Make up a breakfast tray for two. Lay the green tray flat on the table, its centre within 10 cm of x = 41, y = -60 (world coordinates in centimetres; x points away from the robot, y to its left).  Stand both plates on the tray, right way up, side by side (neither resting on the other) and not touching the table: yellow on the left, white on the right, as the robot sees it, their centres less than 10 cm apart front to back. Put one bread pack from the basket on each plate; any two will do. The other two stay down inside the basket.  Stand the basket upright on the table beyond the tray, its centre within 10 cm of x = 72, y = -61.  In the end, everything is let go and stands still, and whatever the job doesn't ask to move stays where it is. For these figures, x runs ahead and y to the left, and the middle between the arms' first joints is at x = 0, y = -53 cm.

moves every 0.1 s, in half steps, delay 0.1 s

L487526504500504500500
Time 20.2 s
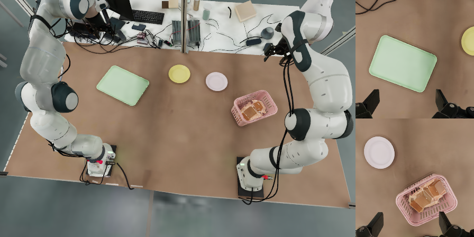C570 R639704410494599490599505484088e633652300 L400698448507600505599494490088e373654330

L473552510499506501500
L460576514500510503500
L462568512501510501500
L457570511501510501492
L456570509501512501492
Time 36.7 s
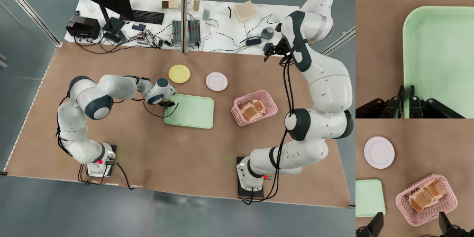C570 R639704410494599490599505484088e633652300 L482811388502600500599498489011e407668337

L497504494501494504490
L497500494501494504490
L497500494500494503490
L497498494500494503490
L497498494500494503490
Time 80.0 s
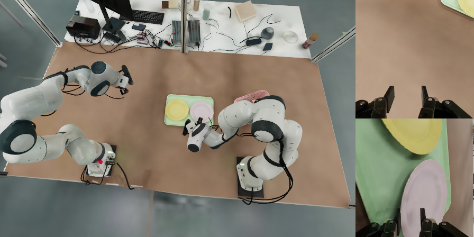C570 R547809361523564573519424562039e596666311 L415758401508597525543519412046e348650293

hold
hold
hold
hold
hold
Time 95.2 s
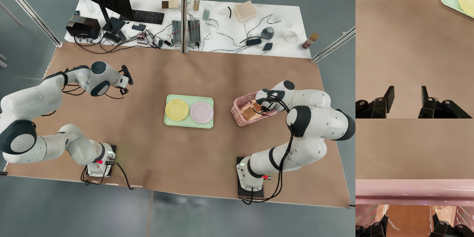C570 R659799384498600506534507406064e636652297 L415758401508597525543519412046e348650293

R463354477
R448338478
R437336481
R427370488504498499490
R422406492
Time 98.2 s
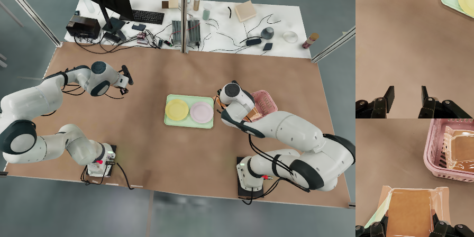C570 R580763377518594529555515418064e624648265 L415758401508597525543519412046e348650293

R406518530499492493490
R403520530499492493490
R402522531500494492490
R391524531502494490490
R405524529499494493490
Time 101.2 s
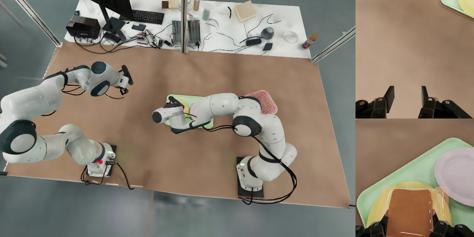C570 R505799381536579550575507434064e582684321 L415758401508597525543519412046e348650293

R484550518
R484548515
R486546514
R486548514
R489550514
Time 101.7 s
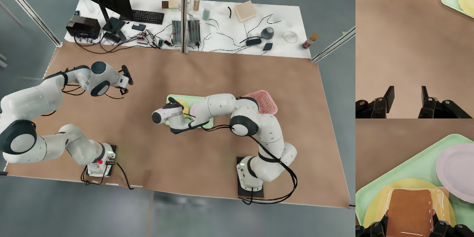C570 R505802381537579550575507434064e580687322 L415758401508597525543519412046e348650293

R489550514
R489546514
R487540515
R486534514
R486532514
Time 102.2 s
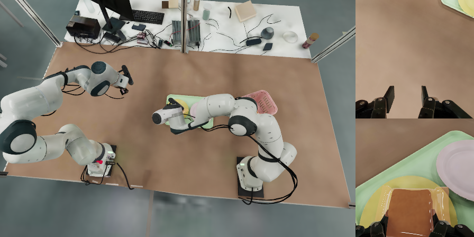C570 R505805381537579549575507434064e580688322 L415758401508597525543519412046e348650293

R489530514
R489530514
R490532513
R490532513
R490532513
R490532513
R490532513
R490530513
R491524508
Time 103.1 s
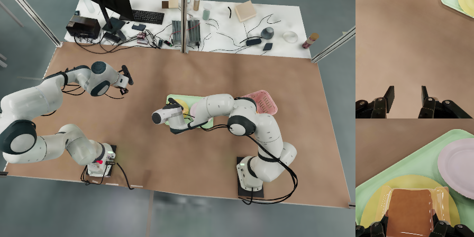C570 R504806382537579549575507434064e579689323 L415758401508597525543519412046e348650293

R494514506
R497504503
hold
R500496500
hold
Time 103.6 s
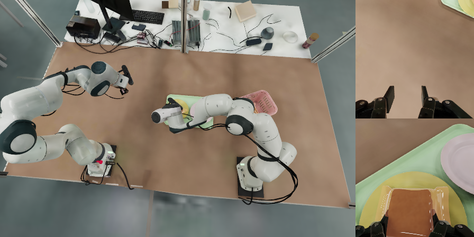C570 R503809383537580548574507433064e578692324 L415758401508597525543519412046e348650293

hold
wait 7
R503498500500500497525
R503498500500500497525
R501498499499500499525
R500500500500500500517
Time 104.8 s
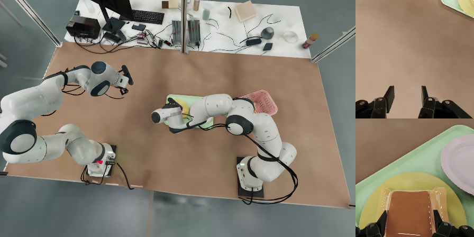C570 R503809383537579548574506433085e578692324 L415758401508597525543519412046e348650293

hold
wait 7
R493454490
R488408479
R526382478493504504500
R571370478486506508500
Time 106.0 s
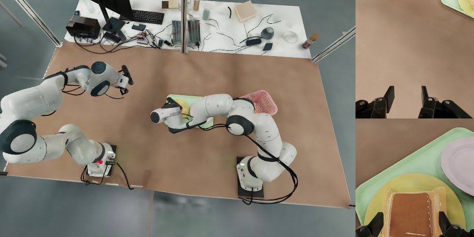C570 R502804382537579549574507433088e580690323 L415758401508597525543519412046e348650293

R608394481483506511500
R630422485483506511500
R633448482483504511500
R606470474486504508500
R599476470487504507500
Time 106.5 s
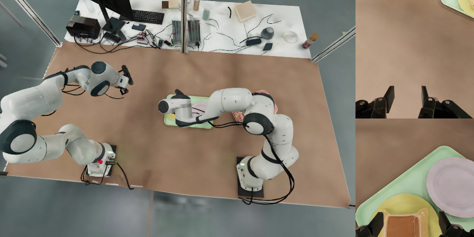C570 R517786383533585541571505430088e594672319 L415758401508597525543519412046e348650293

R595476469486504508500
R599470470484504510500
R588472476487502510500
R594468478490504510500
R598468477490504510500
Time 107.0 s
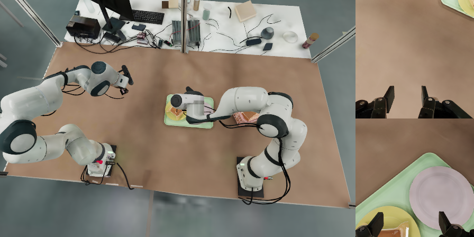C570 R531783382531589534570503429088e605663313 L415758401508597525543519412046e348650293

R605468476489506511500
R588470478490504510500
R592470480490506510500
R594470478490506510500
R601470480489506511500
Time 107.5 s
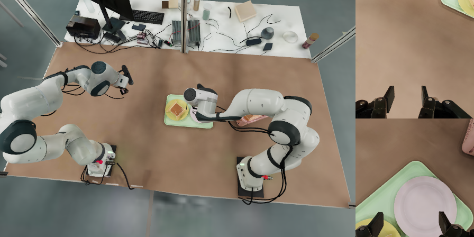C570 R546779380528593526568500427088e613656303 L415758401508597525543519412046e348650293

R585472484493506510500
R591472487494506511500
R592472486494506511500
R601472486491506511500
R588474490496506510500
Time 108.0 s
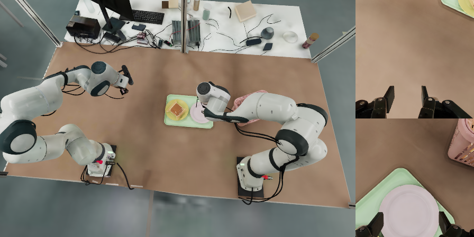C570 R561776379524595517566497425088e617651293 L415758401508597525543519412046e348650293

R589472491496508510500
R589474488494508511500
R598474488493508513500
R582476492497506511500
R585476493497508511500
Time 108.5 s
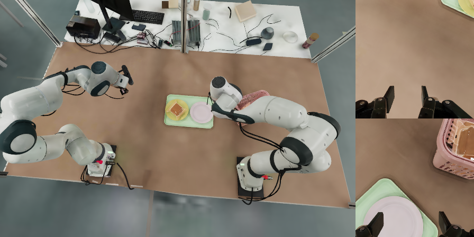C570 R576774378522597511565494424088e620649284 L415758401508597525543519412046e348650293

R585478490496508513500
R595478488493508513500
R579478490496508510500
R584478488496508510500
R585480484493508510500
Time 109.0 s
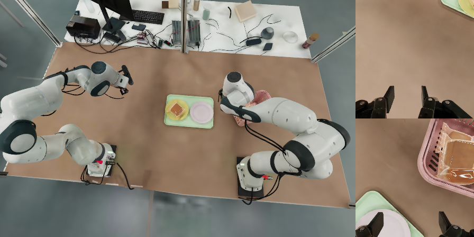C570 R592771378518598505563492422088e623648278 L415758401508597525543519412046e348650293

R595480483491508511500
R578480485493508510500
R579482487493508510500
R581482485491508511500
R589484483490510513500
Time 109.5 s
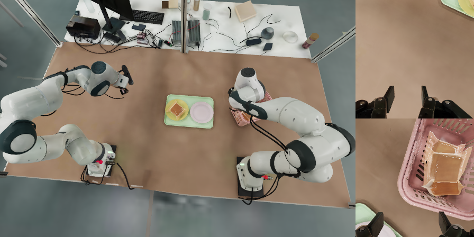C570 R606770377515599498561489422088e625648276 L415758401508597525543519412046e348650293

R575486485493508513500
R575488485494508511500
R575490485494508511500
R579492484494508511500
R568492487496508510500
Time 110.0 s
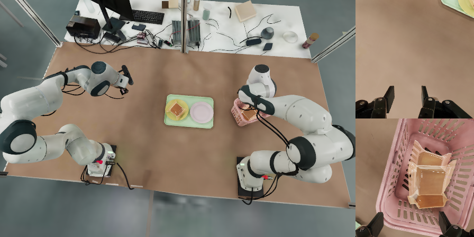C570 R622770376512599491559486421088e627648276 L415758401508597525543519412046e348650293

R557500489498506510500
R544508491500506508500
R535512491501504507500
R531516492503504506500
R527516496503504506500
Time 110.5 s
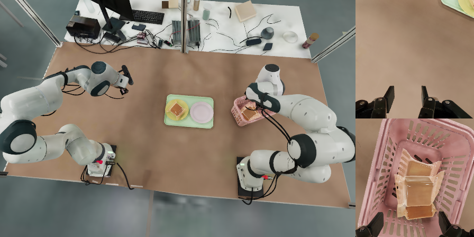C570 R633771374510599488558484420088e628648276 L415758401508597525543519412046e348650293

R523514500504504504500
R521514502504502504500
R521514504504502504500
R524514505504502504500
R524516505504502504500
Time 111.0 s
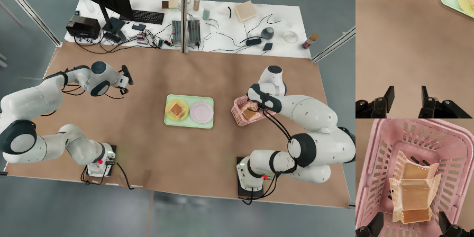C570 R636773373509599488558485420088e628648276 L415758401508597525543519412046e348650293

R520514506504502504500
R514512506
R510508507
R507506507
R507506507
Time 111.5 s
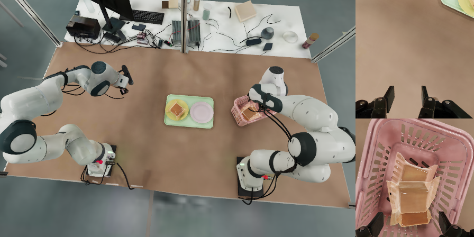C570 R638774373509599488558485420088e629648277 L415758401508597525543519412046e348650293

R507506507
R507506507
R507506504
R504504501
hold
R496500501
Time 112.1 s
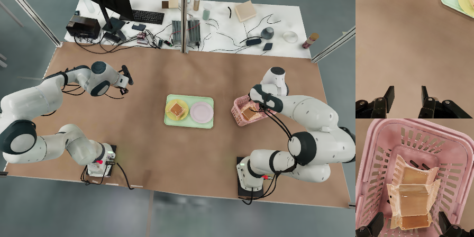C570 R639775374508599489558487419088e629648277 L415758401508597525543519412046e348650293

R493500501
R493498501
R493500501
R493500501
R493500501
R494498500
R494498500
R494498500
R494498500
R494498500
R494498500
R496498501
hold
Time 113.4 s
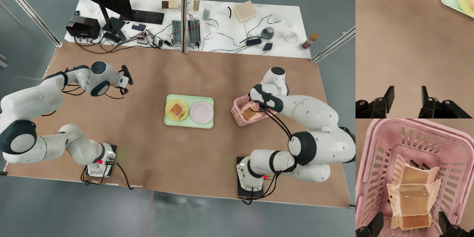C570 R639775374507599489557487419088e629648278 L415758401508597525543519412046e348650293

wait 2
R496520496499502499500
R493542490
R495568486
R497586483
R502590484
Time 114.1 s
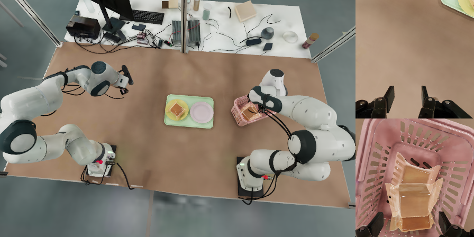C570 R638781373506599489558488419088e629648281 L415758401508597525543519412046e348650293

R506582489499504496500
R509568492497504494500
R510544496499504493500
R510534499499504493500
R510528499500502492500
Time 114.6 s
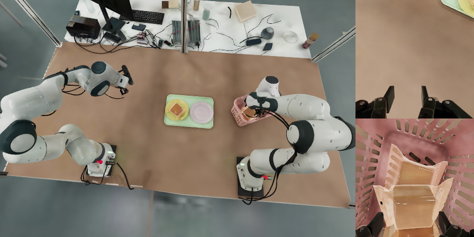C570 R638794371505599488557487419088e631649289 L415758401508597525543519412046e348650293

R511526497500502492500
R510526496500502492500
R509520494500502494500
R509520494500502494500
R510520496501502493500
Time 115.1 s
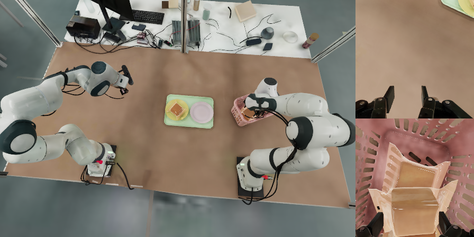C570 R638797371505599488557487419088e631650292 L415758401508597525543519412046e348650293

R510522496501502493500
R509522494501502493500
R509516494499502493500
R507512496499502493500
R509506497499502493460
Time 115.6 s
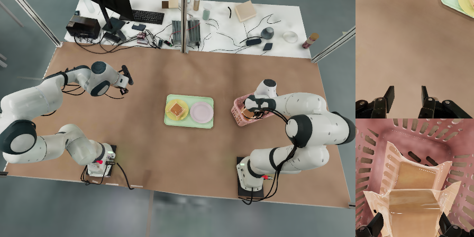C570 R638800370505599488557487419088e632650294 L415758401508597525543519412046e348650293

R507504499501502493460
R508502500501502493460
R507502499501502493460
R507504499500502494460
R507504499500502494460
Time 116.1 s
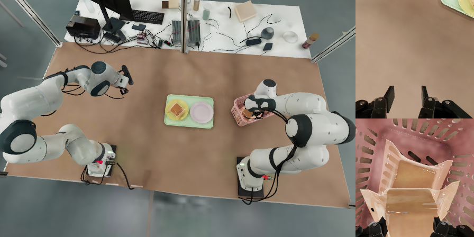C570 R638800370505599488557487419067e632650294 L415758401508597525543519412046e348650293

R507504499500502494460
R507504499500502494490
R507504499500502494490
R507504499500500494490
R504502499
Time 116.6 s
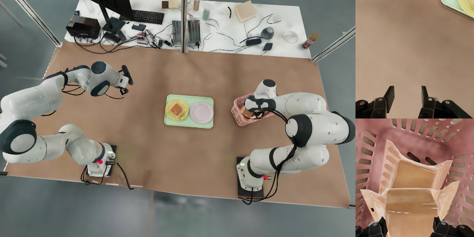C570 R639800370507599488557487419067e632650294 L415758401508597525543519412046e348650293

hold
hold
hold
hold
R499466501
R496432507
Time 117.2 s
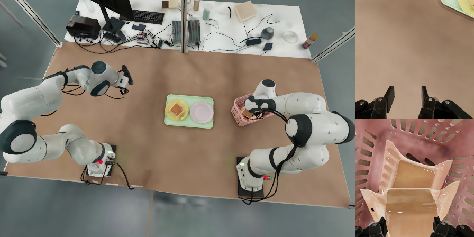C570 R639800370508599488557486419067e631650293 L415758401508597525543519412046e348650293

R491382511
R487340515
R486360511
R463354502
R444356494500498506490
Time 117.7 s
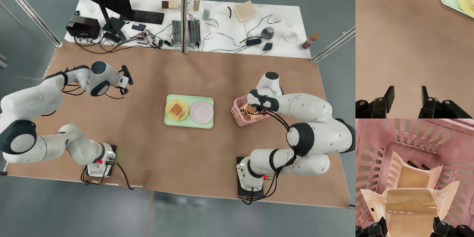C570 R640782374511599488555484418067e629648283 L415758401508597525543519412046e348650293

R404366493497492508490
R371372500494486511490
R390408499497486511490
R393438499496486513490
R398462496493488513490
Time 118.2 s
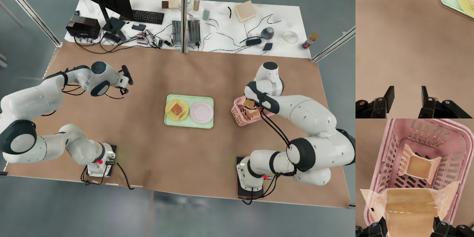C570 R626764374511599488560484422067e626648273 L415758401508597525543519412046e348650293

R390470496493488513490
R402472497491490511490
R397480500491490511490
R391488503490490513490
R381496504489490514490
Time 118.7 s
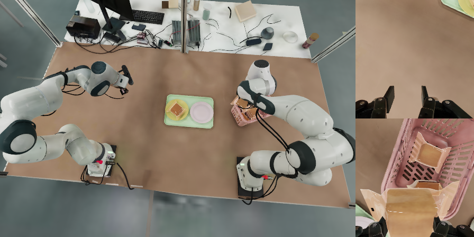C570 R612762374511599487566483427067e625648274 L415758401508597525543519412046e348650293

R395498504490492513490
R394502503489490514490
R391506503489490514490
R383510503489488514490
R397506503489490511490
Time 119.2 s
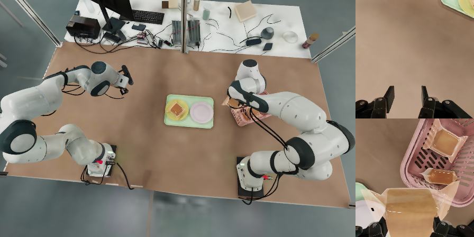C570 R597765375509598485572483432067e624648280 L415758401508597525543519412046e348650293

R394512503489490511490
R392518504490490513490
R385524506490490513490
R400520506490492513490
R398526504490492513490
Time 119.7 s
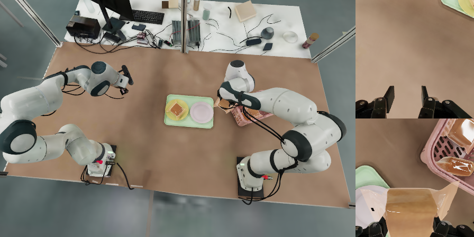C570 R584769375508598482576482438067e623649288 L415758401508597525543519412046e348650293

R400532506490490513490
R394538506490488513490
R408532503491490511490
R409538505491490511490
R412546505493490510490
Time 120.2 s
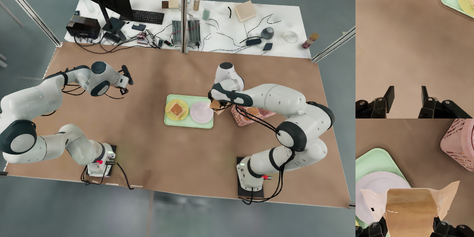C570 R569778375505598479581484444067e620653300 L415758401508597525543519412046e348650293

R411554506493488510490
R424544505493490507490
R432554505494490506490
R439562506494490506490
R439570506494490506490
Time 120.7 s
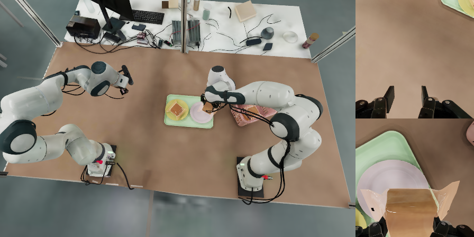C570 R559788375502597476584486448067e618657309 L415758401508597525543519412046e348650293

R448560504494490503490
R456556504496494501490
R466548505
R473542507
R479534507
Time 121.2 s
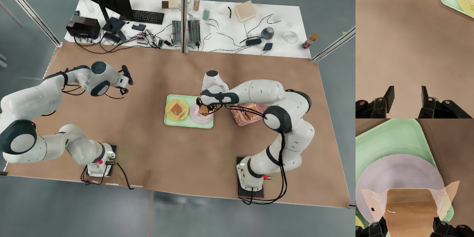C570 R554801375501597474586486452067e615663319 L415758401508597525543519412046e348650293

R482524507
R484520507
R486516505
R486514505
R486514505
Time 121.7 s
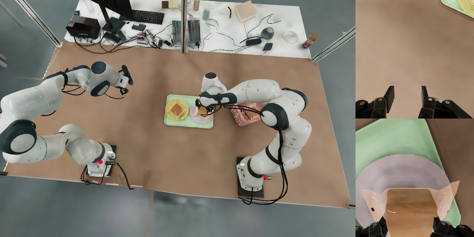C570 R553806375501597474586486452067e614666322 L415758401508597525543519412046e348650293

R486516505
R486516505
R489512506
R489508506
R489508506
